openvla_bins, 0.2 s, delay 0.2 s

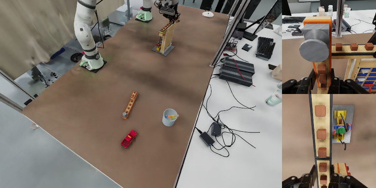R 280 -656 1154, 17 36 91, -82 -46 34, 31. L 310 -738 1247, 69 71 13, -59 66 -46, 31. Camera 850, -1 -58 -82

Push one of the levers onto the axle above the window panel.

128 128 128 128 128 128 1 128 128 128 128 128 128 0
